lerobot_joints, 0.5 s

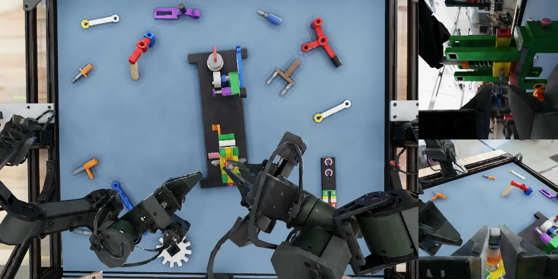R joints 22 94 73 -23 42 32, -54 -23 239, 42 76 -49, 88 -48 0, 9. L joints -34 118 44 74 -71 91, -85 48 150, 59 -81 1, 0 0 -100, 16. Camera 4 2 697, -2 3 -100, 0 -100 -3
{"right_j1.pos": 21.9, "right_j2.pos": 93.6, "right_j3.pos": 73.2, "right_j4.pos": -23.0, "right_j5.pos": 42.0, "right_j6.pos": 32.5, "right_grip.pos": 12, "left_j1.pos": -34.5, "left_j2.pos": 117.8, "left_j3.pos": 43.6, "left_j4.pos": 73.9, "left_j5.pos": -70.8, "left_j6.pos": 90.7, "left_grip.pos": 20}

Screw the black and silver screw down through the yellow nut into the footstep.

{"right_j1.pos": 25.7, "right_j2.pos": 108.9, "right_j3.pos": 94.9, "right_j4.pos": -53.4, "right_j5.pos": 56.7, "right_j6.pos": 63.4, "right_grip.pos": 0, "left_j1.pos": -34.5, "left_j2.pos": 117.8, "left_j3.pos": 43.6, "left_j4.pos": 73.9, "left_j5.pos": -70.8, "left_j6.pos": 90.7, "left_grip.pos": 19}
